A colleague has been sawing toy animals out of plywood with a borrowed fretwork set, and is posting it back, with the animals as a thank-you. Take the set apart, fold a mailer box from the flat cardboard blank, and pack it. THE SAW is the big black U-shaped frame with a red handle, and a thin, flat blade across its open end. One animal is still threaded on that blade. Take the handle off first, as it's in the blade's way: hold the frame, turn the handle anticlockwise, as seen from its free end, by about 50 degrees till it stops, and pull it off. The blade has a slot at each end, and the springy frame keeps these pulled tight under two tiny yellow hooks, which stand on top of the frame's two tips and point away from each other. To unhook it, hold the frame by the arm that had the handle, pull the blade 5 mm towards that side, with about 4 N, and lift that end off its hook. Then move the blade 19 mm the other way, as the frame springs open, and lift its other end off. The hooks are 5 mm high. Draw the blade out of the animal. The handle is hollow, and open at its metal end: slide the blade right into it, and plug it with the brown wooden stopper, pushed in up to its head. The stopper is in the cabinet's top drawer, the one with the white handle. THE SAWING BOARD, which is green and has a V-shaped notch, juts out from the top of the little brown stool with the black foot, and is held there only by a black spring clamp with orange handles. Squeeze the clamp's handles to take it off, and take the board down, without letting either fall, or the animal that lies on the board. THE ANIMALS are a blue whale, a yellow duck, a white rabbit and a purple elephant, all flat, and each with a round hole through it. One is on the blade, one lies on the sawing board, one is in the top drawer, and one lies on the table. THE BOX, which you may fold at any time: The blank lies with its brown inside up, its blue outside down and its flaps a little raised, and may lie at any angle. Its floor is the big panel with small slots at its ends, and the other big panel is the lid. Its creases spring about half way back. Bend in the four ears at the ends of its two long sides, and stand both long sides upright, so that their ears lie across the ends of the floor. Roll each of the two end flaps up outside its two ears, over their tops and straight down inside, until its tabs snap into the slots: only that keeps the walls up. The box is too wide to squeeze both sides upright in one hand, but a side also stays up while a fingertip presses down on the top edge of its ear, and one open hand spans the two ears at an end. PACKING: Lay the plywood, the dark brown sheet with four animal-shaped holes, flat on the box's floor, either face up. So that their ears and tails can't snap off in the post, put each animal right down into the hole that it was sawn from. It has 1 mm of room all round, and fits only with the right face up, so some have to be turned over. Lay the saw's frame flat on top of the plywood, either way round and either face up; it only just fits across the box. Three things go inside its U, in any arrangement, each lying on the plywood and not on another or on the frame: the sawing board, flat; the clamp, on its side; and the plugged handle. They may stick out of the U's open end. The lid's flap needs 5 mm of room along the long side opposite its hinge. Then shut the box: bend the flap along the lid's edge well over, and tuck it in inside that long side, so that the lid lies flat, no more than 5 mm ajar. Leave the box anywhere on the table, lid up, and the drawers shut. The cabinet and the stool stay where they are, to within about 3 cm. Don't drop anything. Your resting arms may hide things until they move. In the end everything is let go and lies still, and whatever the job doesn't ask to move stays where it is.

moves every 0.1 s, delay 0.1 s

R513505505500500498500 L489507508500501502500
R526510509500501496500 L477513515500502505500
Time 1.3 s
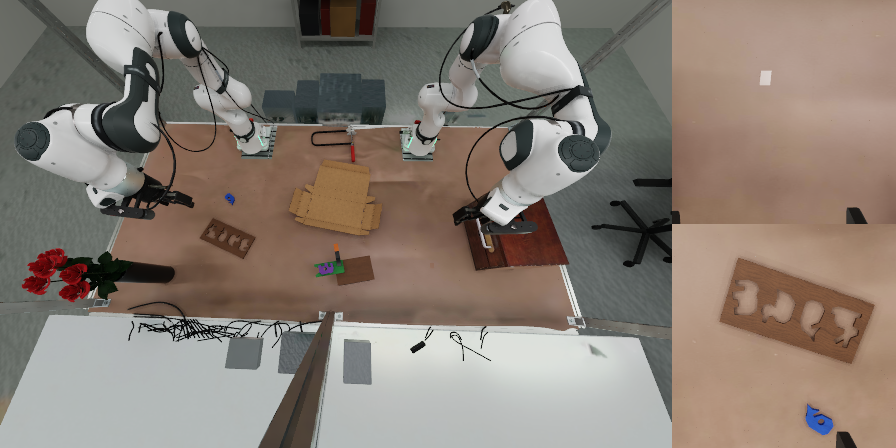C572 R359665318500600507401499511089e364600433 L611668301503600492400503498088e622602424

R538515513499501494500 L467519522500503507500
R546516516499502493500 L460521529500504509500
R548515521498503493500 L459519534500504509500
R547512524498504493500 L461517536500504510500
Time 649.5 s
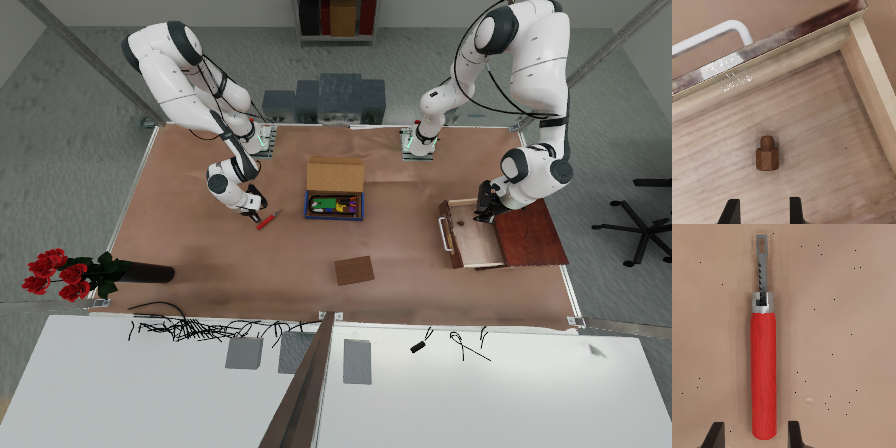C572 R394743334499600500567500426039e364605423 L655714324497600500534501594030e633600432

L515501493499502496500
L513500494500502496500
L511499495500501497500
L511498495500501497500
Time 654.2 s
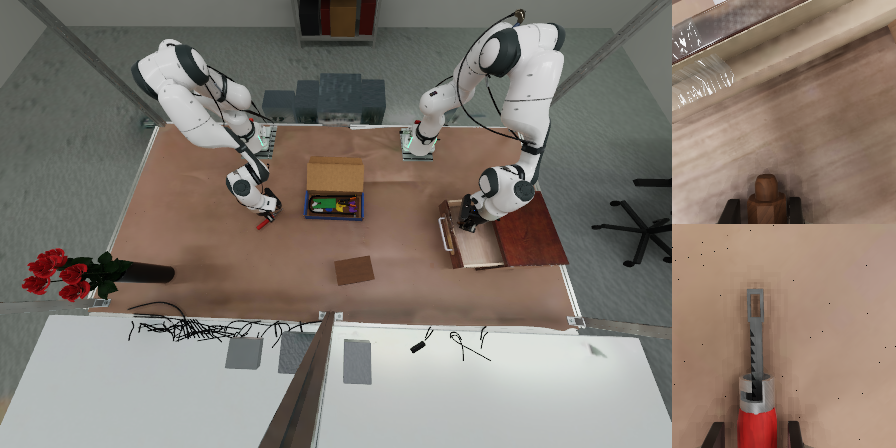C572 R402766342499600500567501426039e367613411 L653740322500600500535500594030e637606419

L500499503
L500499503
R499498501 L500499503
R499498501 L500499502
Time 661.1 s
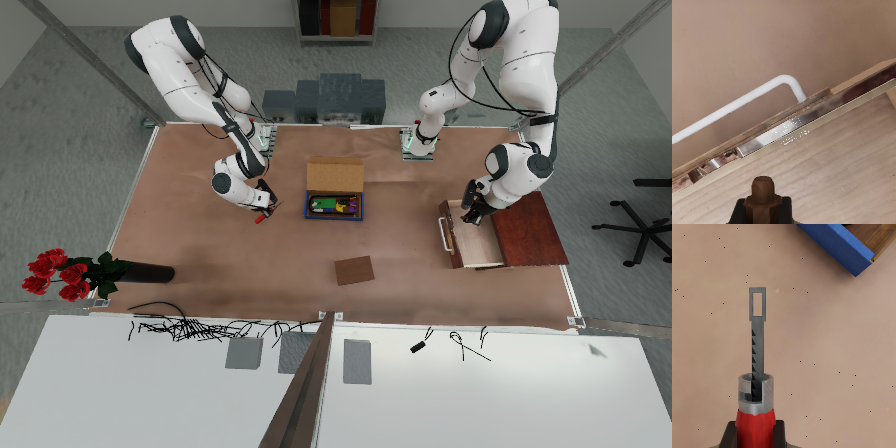C572 R413734340513598512561501421022e367604425 L637708318501600492543507590020e628598436

R519473496508505493490 L471490510492503492490
R522476497509506492490 L470489508491504491490
R527475496511507490490 L465488507490504491490
R531479494512508488490 L459487507490505491490
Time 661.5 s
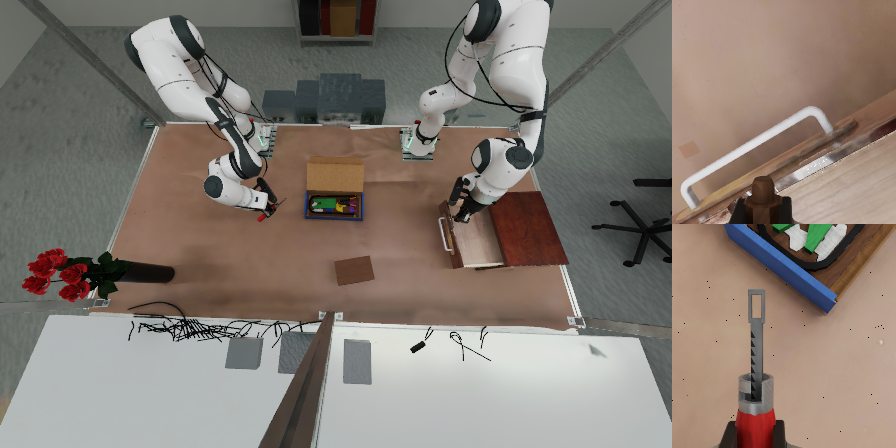C572 R420726339522596519557503418022e367604425 L626706318505599485549510587020e625597440

R532484492513509488490 L457486507489505491490
R532489491513509488490 L458486507489505491490
R533492491514509488490 L459486507489505491490
R534493491514510488490 L459486506489506492490
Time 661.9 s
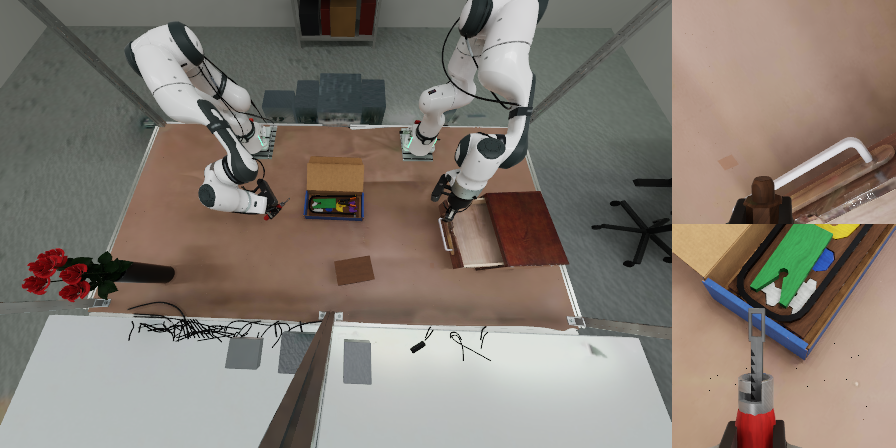C572 R430720338536589528552506415022e365607419 L610702317510596475556515581020e621596444

R534493491514510489490 L460487506489506492490
R533492491514510489490 L460487505488506492490
R534490491514510489490 L459487505488505492490
R533489492514510489490 L459486505488505492490
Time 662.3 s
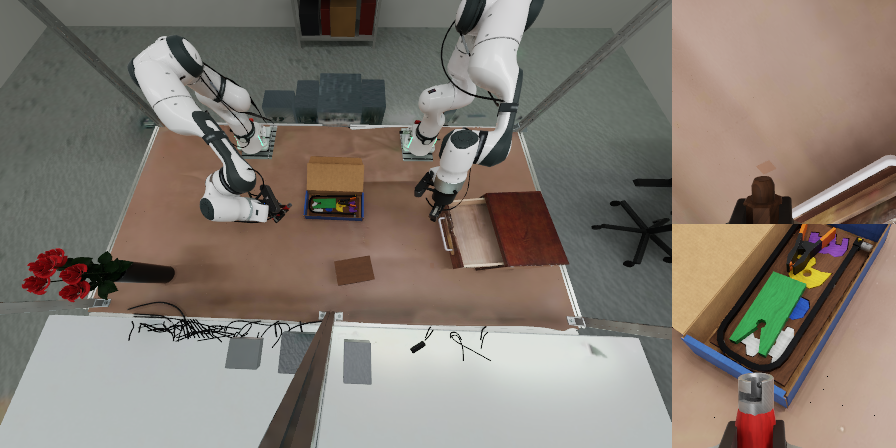C572 R440718336549580535546510412022e364612412 L596699316514593466563518575020e619596446

R533489492514510489490 L458485504488506493490
R533489492515510488490 L458484502488506493490
R533489492515509489490 L458483501488506493490
R533489492515509489490 L457482499488506493490
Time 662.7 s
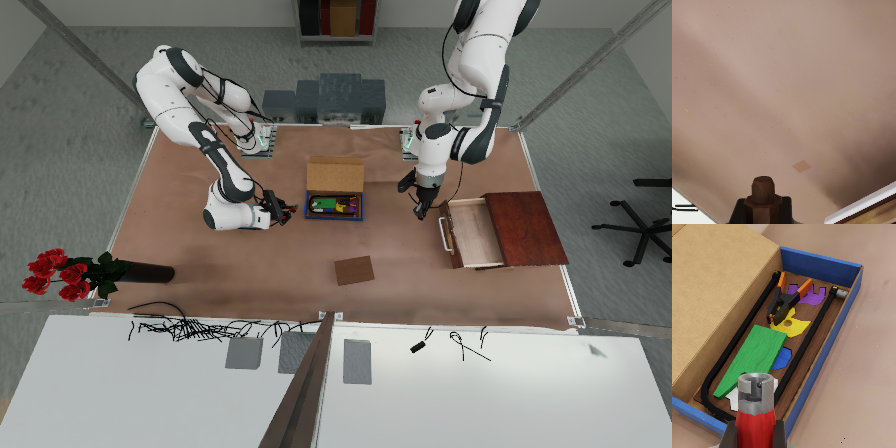C572 R449715334561569539540515410022e363618406 L583696317517589457570520569020e617596447

R534489491515509488490 L455482498488506494490
R534489492515509488490 L455484497489506494490
R533489492515509488490 L454486496490506494490
R533489492515509489490 L453488494490506494490
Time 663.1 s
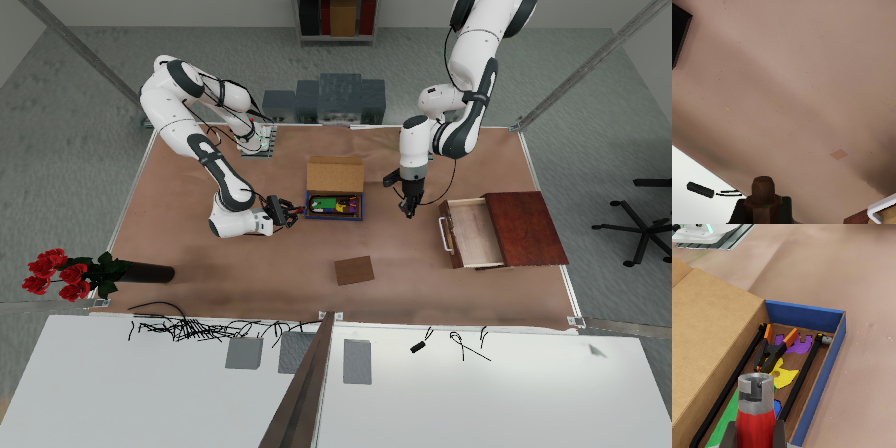C572 R459713332572556541535522409022e362623401 L569691317518583447576523561020e615597447

R533488492515509489490 L452489493490506494490
R533488492515509489490 L451490492490506495490
R534488492515509489490 L449490492490506495490
R533488492515508489490 L449490491490506495490
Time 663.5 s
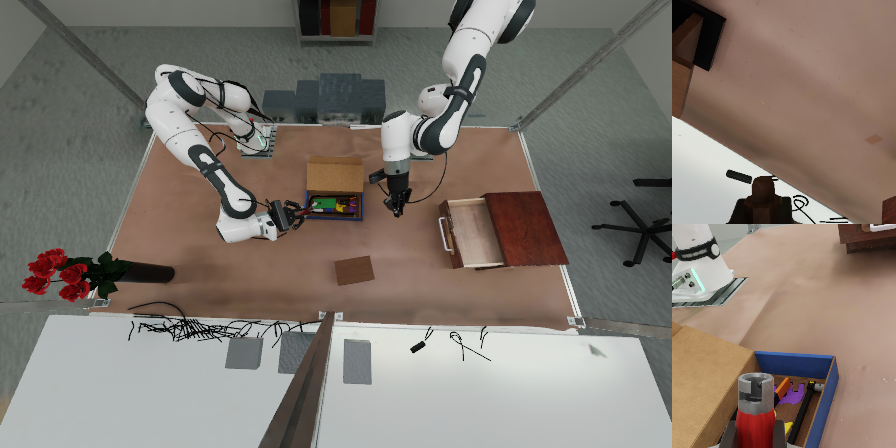C572 R468710330581541541531529409022e361629396 L556687316519577439581523554020e614597443

R534489491515509489490 L449490491490506495490
R535490490515509489490 L448490492490507495490
R535491490515509489490 L448490492490507496490
R536491490515509489490 L447490492490507496490
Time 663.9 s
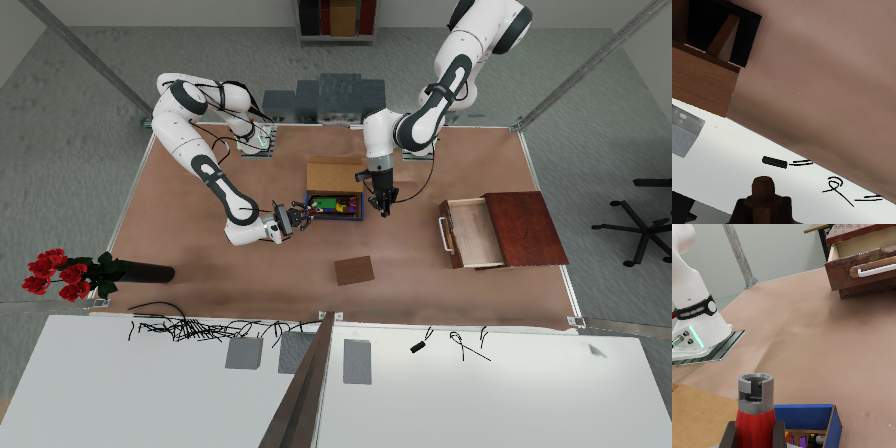C572 R476707329588527540529535411022e361634393 L544684315519571432586522547020e613599437

R537491489515509490490 L446489492489507496490
R537492489514509490490 L446489492489507496490
R528495492511506494490 L445490492489507496490e488516466
R518497494508504497490 L445490492489507496490e486517466
